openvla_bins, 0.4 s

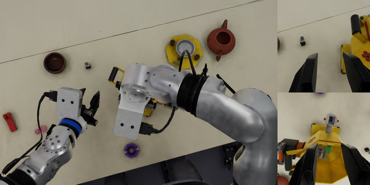R -9 28 667, -5 31 95, -97 -23 2, 32. L -119 2 711, 28 -68 68, 96 20 -20, 34. Camera 833, 0 -21 -98

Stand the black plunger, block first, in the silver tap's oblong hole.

122 193 171 144 117 63 159 115 87 161 65 102 70 104
